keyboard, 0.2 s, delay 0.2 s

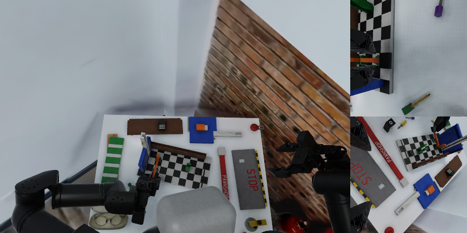R 405 1019 271, -55 81 22, 53 13 84, 92. L -77 1184 234, 11 89 45, -97 0 23, 20. Camera 1248, 2 91 41, 100 -2 0

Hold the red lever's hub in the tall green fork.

L> d7 r12 s21 i1 e7 l1
